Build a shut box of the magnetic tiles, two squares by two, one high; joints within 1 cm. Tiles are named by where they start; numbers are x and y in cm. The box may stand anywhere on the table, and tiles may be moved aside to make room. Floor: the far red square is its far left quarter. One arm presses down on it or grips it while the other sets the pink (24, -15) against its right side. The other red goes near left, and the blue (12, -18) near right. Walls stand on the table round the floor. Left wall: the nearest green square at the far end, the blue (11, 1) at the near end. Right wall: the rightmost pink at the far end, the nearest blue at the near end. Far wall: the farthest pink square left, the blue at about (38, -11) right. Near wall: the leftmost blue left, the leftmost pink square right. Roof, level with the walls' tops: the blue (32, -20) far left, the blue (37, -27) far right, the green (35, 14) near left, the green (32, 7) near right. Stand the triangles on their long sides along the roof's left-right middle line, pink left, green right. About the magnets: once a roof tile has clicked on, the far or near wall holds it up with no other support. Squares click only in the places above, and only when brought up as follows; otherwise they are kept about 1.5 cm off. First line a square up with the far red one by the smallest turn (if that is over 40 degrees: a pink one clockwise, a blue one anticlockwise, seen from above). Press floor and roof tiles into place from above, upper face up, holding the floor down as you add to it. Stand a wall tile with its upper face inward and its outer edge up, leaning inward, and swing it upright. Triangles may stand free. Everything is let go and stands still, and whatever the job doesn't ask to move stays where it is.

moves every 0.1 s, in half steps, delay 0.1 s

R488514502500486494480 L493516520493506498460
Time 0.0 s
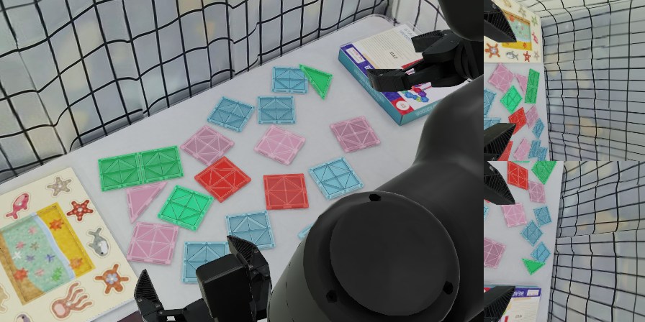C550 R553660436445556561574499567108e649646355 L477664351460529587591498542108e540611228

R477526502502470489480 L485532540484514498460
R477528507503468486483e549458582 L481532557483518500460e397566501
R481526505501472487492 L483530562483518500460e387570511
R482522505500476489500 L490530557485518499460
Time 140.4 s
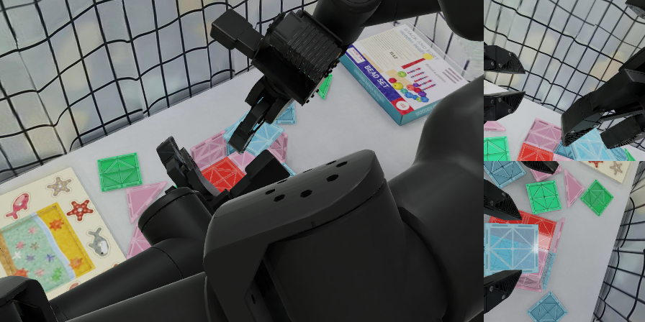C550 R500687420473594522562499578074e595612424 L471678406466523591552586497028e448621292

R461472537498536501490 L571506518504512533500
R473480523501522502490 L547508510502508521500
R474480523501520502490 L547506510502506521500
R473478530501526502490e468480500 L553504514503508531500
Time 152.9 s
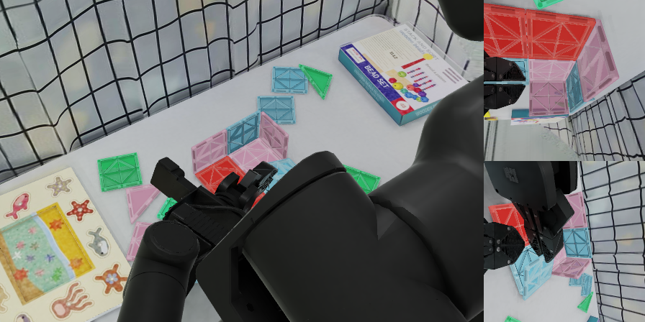C550 R510712403473546585596501529000e606658360 L510709418547540579534410526006e473647292

R506510493 L498504501
R506510493 L500504500
R506510493 L500504500
R506510493 L498504501
R506510493 L498504501
R506510493 L500504500
R506510493 L499504498
R506510493 L503500503492498512494
R504510494 L508496505485496523494
R506510493 L510492505482498526494
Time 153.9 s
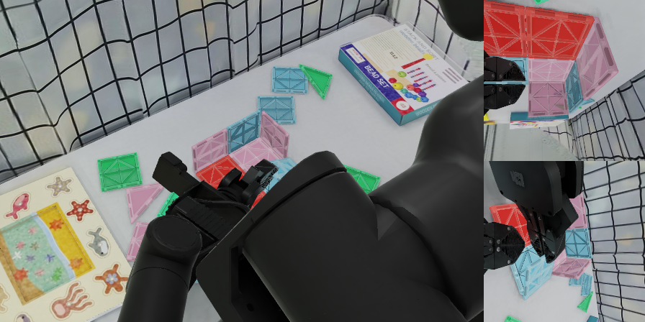C550 R510712403474545585596501529000e606658360 L510709419544546577539413530006e473647292

R506510493 L511490502481500524494
R504510494 L512490504481500524494
R504510494 L512490504481500524494
R504510494 L512490504480500525494
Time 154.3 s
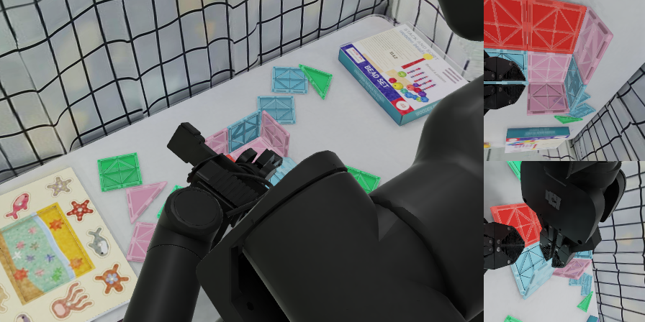C550 R510712403474545585596501529000e606658360 L512706420533563571554426541006e473647295

R504510494 L513490506480502525494
R503510492 L513492506481502524494
R503510492 L513492506481500524494
R503510492 L513494506481500524494
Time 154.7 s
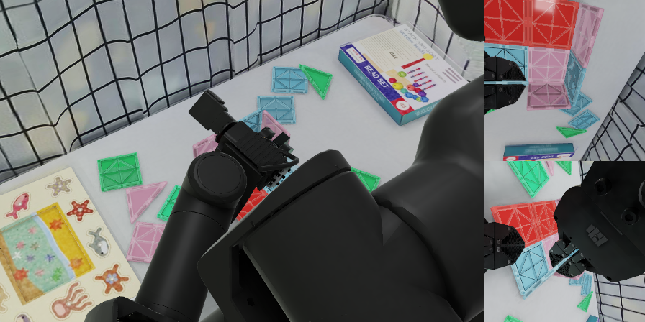C550 R510712403474545585596501529000e606658360 L513704421520577561566444550006e475648303

R503510492 L513494506481502524494
R503510492 L513496506480502525494
R503510492 L513496506480500525494e531498559
R504510494 L513498506480500525494
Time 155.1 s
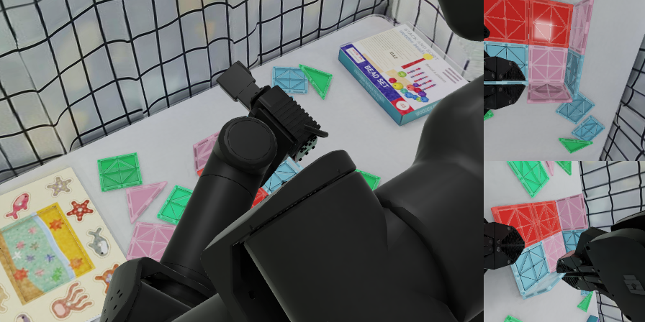C550 R510712403474545585596501529000e606658360 L516702423505587549574464556006e479647314

R504510494 L513498506481500524494
R504510494 L508500503489502515494
R504510494 L508502503488502513494e501480542
R504510494 L508502503484500519494e506474554
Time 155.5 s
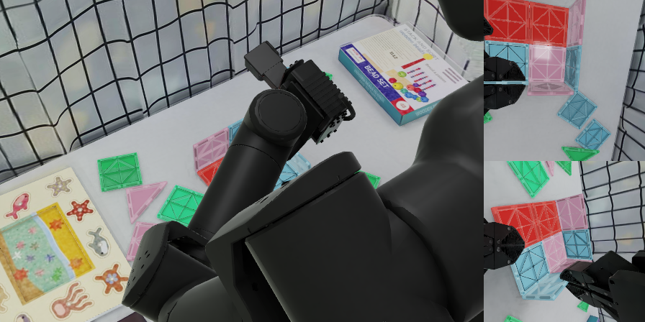C550 R510712403474546585596501529000e606658360 L518701424493591540578480559006e485646324

R504510494 L505502502488500518494
R504510494 L505504502488500518494
R504510494 L506504504484498519494
R504510494 L503504503487500516494e505468547
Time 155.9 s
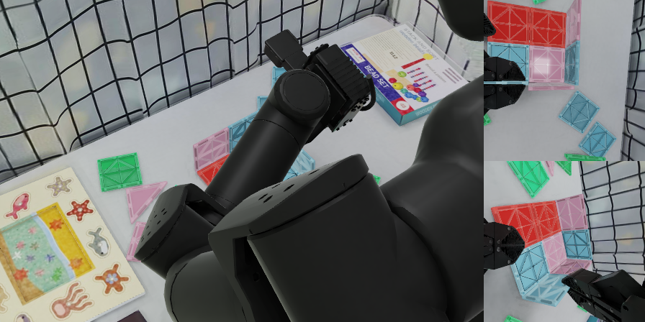C550 R510712403474545585596501529000e606658360 L519701425483593533580493560006e487643332

R504510494 L503504501494500507493e489476526
R504510494 L496504500
R504510494 L495504498
R504510494 L495504498
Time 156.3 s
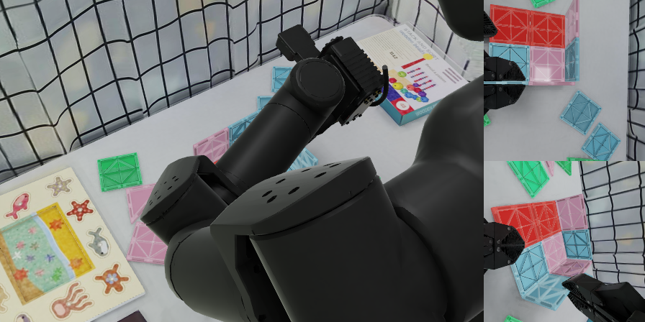C550 R510712403474545585596501529000e606658360 L520701426477593528580502560006e488639338

R504510494 L495504498
R504510494 L495504498
R504510494 L495504498
R504510494 L495504498
R504510494 L495504498500500500516
R504510494 L495504498500500500516
R504510494 L497502497500498500514
R504510494 L504498499500500500506
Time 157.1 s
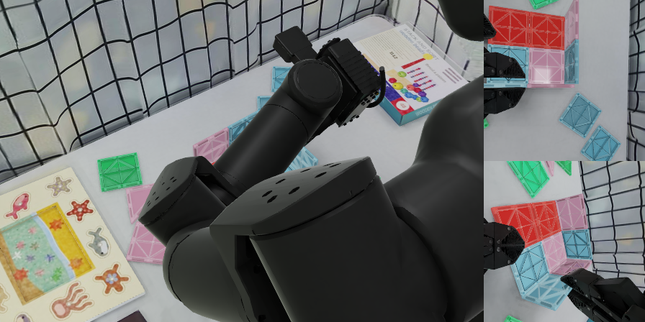C550 R510712403474545585596501529000e606658360 L519702425476593527580503560017e487639338

R504510494 L504498500
R504510494 L504498500
R504510494
R504510494
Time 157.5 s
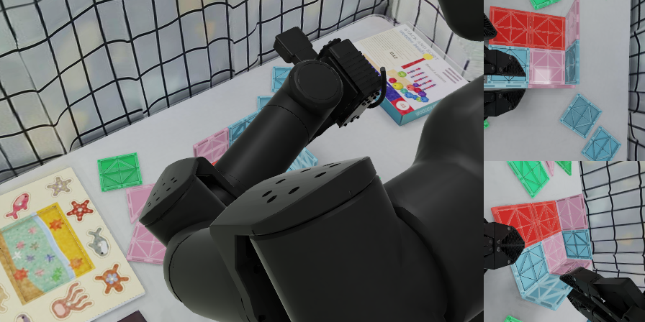C550 R510712403474545585596501529000e606658360 L519702425476593527580503560020e487638338

R504510494 L507476495500504500500
R504510494 L512452487499508498500
R504510494 L501430491499518503500e428418536
R504510494 L492424490497526503500e436418529
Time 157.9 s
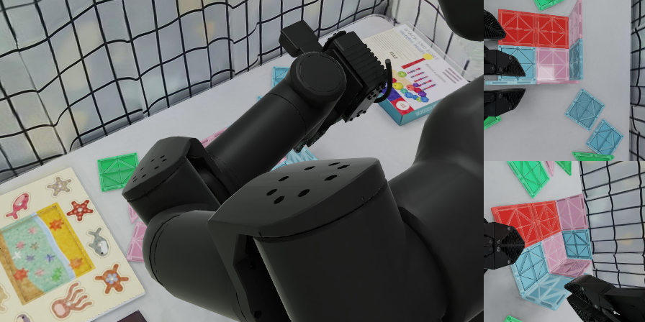C550 R510712403474545585596501529000e606658360 L523696423480594527582501557020e481632340

R504510494 L489434498499524503500
R504494494496498501500 L464464490498524501540
R504480494494496507500 L442484477496526500540
R503472497497496510500 L432490479496520501540e435442480
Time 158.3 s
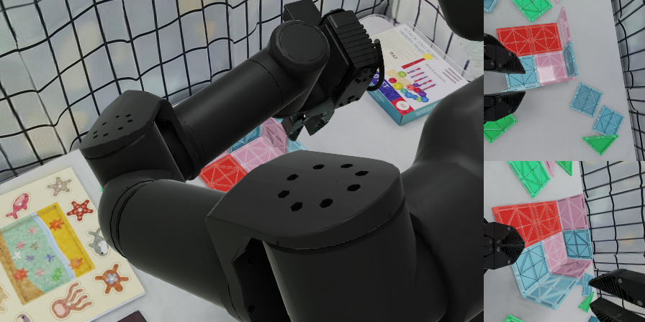C550 R510712403473546584596501530000e606658360 L521687421484595528591503542028e472622343

R501466502496496517500e537498496 L437490481498520501540e440434482
R501462504492494523500e547496499 L429494476497526503529
R508466510492496523500 L432498475496522501519
R509466512493494522530 L435498476496522500507
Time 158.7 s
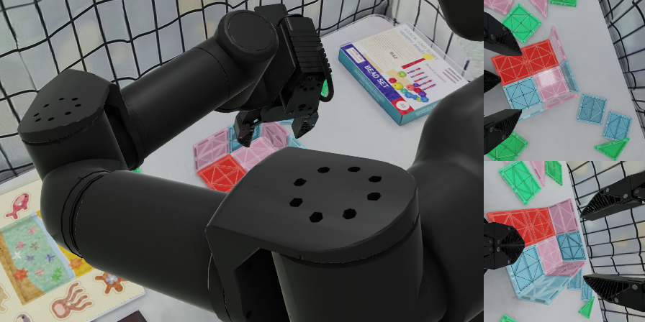C550 R510707402465547581593512533000e614658360 L508686416490596527597503525080e460611338

R509464512492494523530 L434498474496526500500
R509466513493494522525 L430496480496520501500
R508464514493494522509 L432496479496520501500
R509464513492494523500 L430498475496524500500
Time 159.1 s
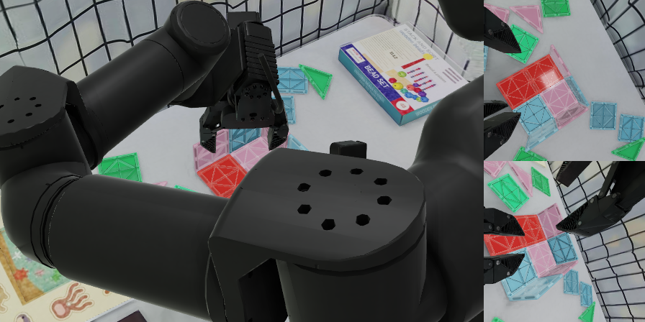C550 R512700405453545576588530537028e624656364 L495686410496597525600503506087e452605332

R510464515493496522500 L433498476496520501500
R510466515493496522500 L434504478496522501500
R510464515492494524500 L433508476496526500500
R510466515493494522500 L434506478496520500500
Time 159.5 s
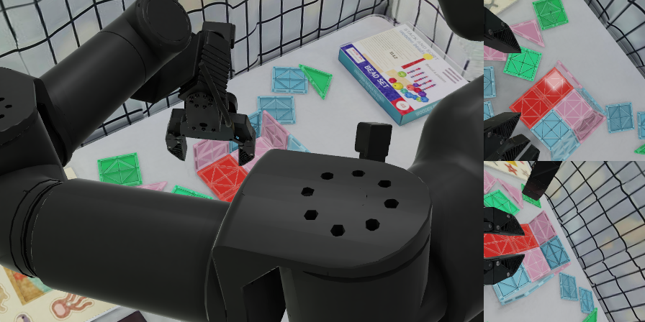C550 R513694407442541571580546538029e632653367 L483687404501598522599502487087e449601328

R512466515493494520500 L449522483496520500500
R510462515492494524500 L454542486496524500500
R510466515495496521500 L463544482496520500500
R509472513494496517500 L479546484496516500500
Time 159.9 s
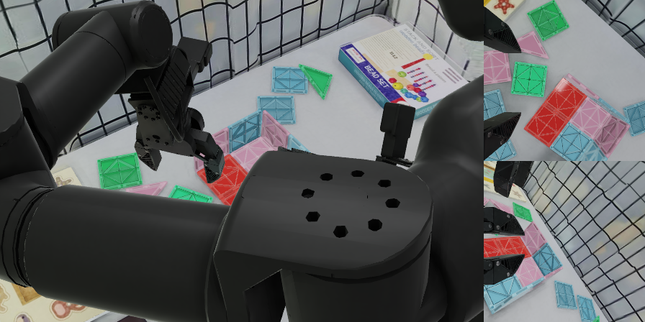C550 R515688410433535565570560539029e639650370 L473693401505598519596501471087e447600325

R506470510494494517500 L493548494497512499500
R507470512496496517500 L499544496498510501500
R506476510497498514500 L499536496498508501500
R505484507497498510500 L499524496
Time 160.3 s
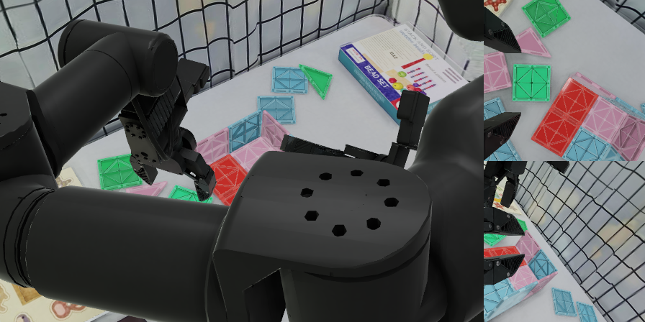C550 R516684411427531562562568539029e643647373 L471701400506598517593500463087e448601325

R505484507497498510500 L497520499
R505480507497498510500e514492497 L498518501
R504480509497498510500 L500518500
R503482507497498510500 L499516498
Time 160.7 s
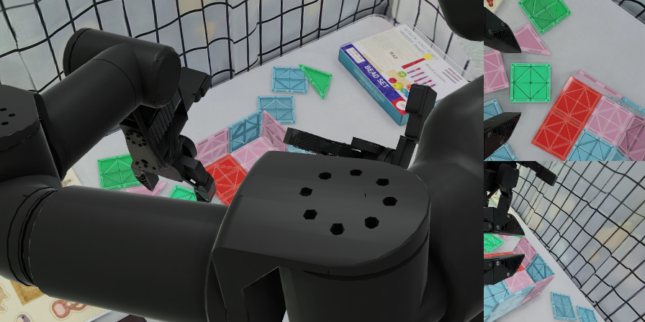C550 R517681412424527559556574538029e646645373 L471705400507598516592500462087e448603326

R505482507499498509500 L499516498
R505482507499498509500 L500516500
R503486507498500507500 L500514500
R501490504 L498508501
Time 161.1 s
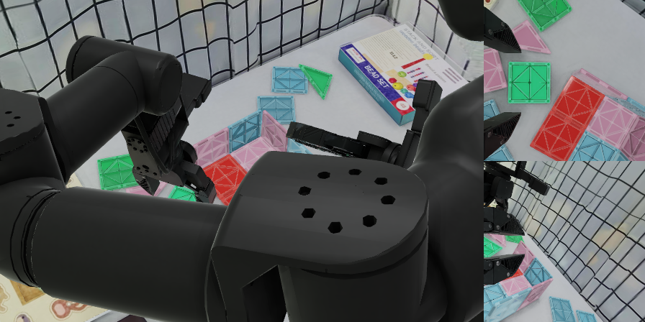C550 R518678413422524557551577538029e648643374 L471708400507598516592500462087e449604326

R499492503 L498502501
R499492503
R499492503
R499492503
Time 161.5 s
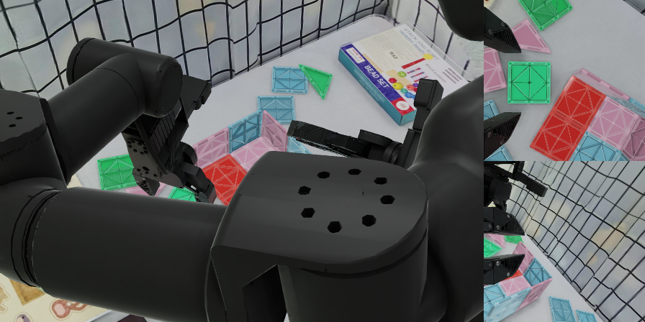C550 R518678414422524557551577538029e648643374 L471709400507598516592500462087e449604326

R498494501
R500496500
hold
hold
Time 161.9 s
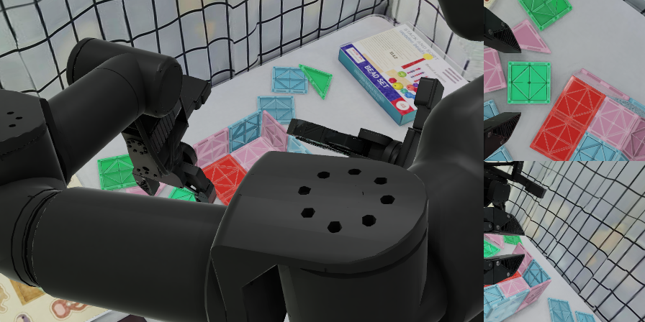C550 R518677414421523557550578538029e648643374 L471709400507598516592500462087e449604326

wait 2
L500516500
L500528500
L502534495
L502528495
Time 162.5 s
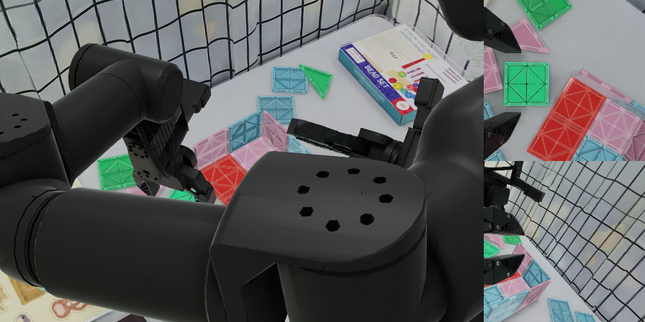C550 R518677414421523557550578538029e648643374 L471712400507598517592500462087e450606327

L502516495
L500514496
L501516497
L501518497
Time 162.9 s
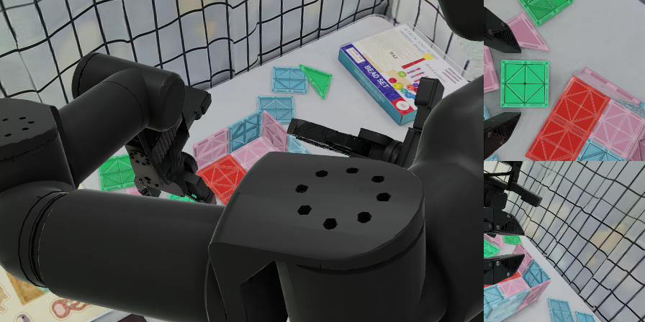C550 R518677414421523558550578538029e648643374 L471715400507598517592500462087e450607327

L503518497
L501516497
L500514496
L500508496
